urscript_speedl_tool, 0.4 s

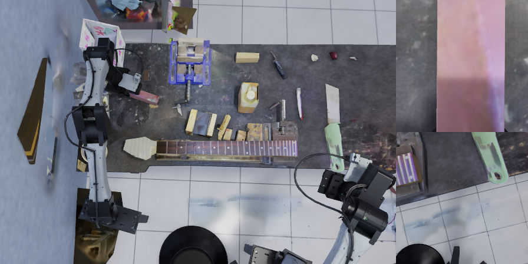R 398 1015 120, 12 89 45, 96 1 -26, 85. L -270 1302 496, 33 93 -14, -33 -3 -94, 29. Camera 1333, 0 97 25, 100 0 0

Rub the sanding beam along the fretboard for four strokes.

speedl(in_tool([-0.026, -0.174, 0.062, -0.07, 0.02, -1.08]), a=5) # right
rq_move(67) # right
speedl(in_tool([0.115, 0.068, -0.058, -0.14, 0.02, -0.22]), a=5) # left
rq_move(255) # left
